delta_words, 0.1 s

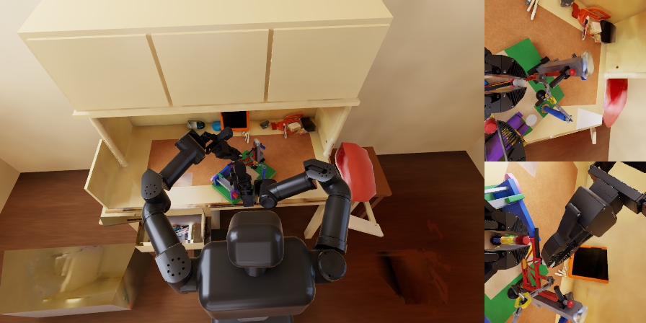R -49 1106 686, -26 49 83, 95 0 30, 15. L -31 1099 762, 70 70 10, 16 -2 -99, 13. Camera 1249, -1 83 55, 100 1 0

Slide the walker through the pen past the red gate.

R left 11 near 12 tipaway 0 close 15 L right 0 close 13
